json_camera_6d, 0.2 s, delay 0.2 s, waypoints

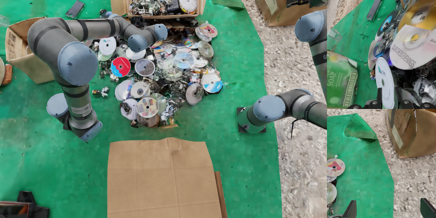R 548 -421 852, 3 -19 98, 100 3 -2, 88. L -247 -384 1171, -77 -9 64, 64 2 77, 20. Camera 1125, -1 -30 -95
{"right": {"position": [0.548, -0.421, 0.852], "rotation": [0.026, -0.981, -0.192, 0.999, 0.031, -0.023], "gripper": 0.088}, "left": {"position": [-0.247, -0.384, 1.171], "rotation": [0.084, -0.996, -0.040, 0.638, 0.023, 0.770], "gripper": 0.020}}

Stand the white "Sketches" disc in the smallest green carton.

{"right": {"position": [0.548, -0.421, 0.852], "rotation": [0.026, -0.981, -0.192, 0.999, 0.031, -0.023], "gripper": 0.088}, "left": {"position": [-0.252, -0.384, 1.184], "rotation": [0.084, -0.996, -0.043, 0.642, 0.021, 0.766], "gripper": 0.019}}
